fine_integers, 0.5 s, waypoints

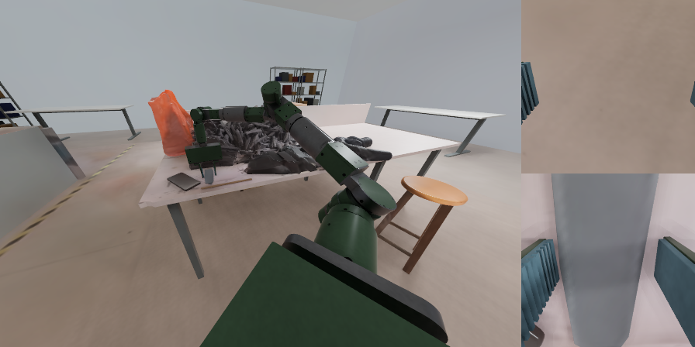R 699 -424 14, -1 -1 -100, -56 -83 1, 55. L 642 403 -417, 75 2 -67, 2 -100 -1, 86. Base. Head -55 30. Camera 111 -42 391, 49 -71 -50, -82 -57 0
69854,-42436,1356,29974,-9139,-103,5525,64163,40278,-41748,-28493,-128,-12751,8597,0,0,0,-9571,5235

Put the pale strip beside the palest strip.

68780,-44397,9356,29998,-9098,-69,5365,64156,40265,-41746,-28486,-110,-12750,8597,-1,-1,-1,-9562,5229
